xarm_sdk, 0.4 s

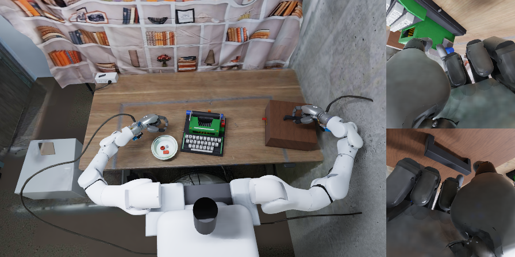R 467 -556 186, 8 34 -94, -98 21 0, 27, tips -47 -146 233, -46 -182 233, -14 -138 140, 5 -143 133, 20 -150 124. L 497 175 126, -14 -69 -71, 98 -20 0, 10, tips -61 157 217, -60 174 216, -32 150 130, -9 154 129, 2 168 111. Camera -173 44 1332, 47 -2 -88, -6 -100 -1
right.set_servo_cartesian([466.5, -555.8, 186.3, -179.8, 20.1, -102.2])
right.set_gripper_position(244)
right.move_thumb(-47.4, -145.7, 232.8)
right.move_index(-46.3, -181.8, 232.9)
right.move_middle(-14.2, -138.3, 140.1)
right.move_ring(4.9, -143.2, 133.3)
right.move_little(20.4, -149.9, 123.8)
left.set_servo_cartesian([496.7, 174.5, 125.8, -180.0, 44.9, 78.5])
left.set_gripper_position(93)
left.move_thumb(-60.6, 157.3, 216.8)
left.move_index(-59.7, 174.4, 216.1)
left.move_middle(-32.4, 150.2, 130.1)
left.move_ring(-9.5, 153.7, 128.6)
left.move_little(2.3, 168.0, 110.9)

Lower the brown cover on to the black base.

right.set_servo_cartesian([482.9, -567.8, 173.7, -179.9, 20.1, -102.0])
right.set_gripper_position(267)
right.move_index(-46.2, -181.6, 232.9)
left.set_servo_cartesian([496.6, 174.4, 125.7, -180.0, 44.9, 78.4])
left.set_gripper_position(120)
left.move_thumb(-60.5, 157.4, 216.7)
left.move_index(-59.7, 174.3, 216.1)
left.move_middle(-32.4, 150.2, 130.2)
left.move_little(2.2, 168.1, 110.8)
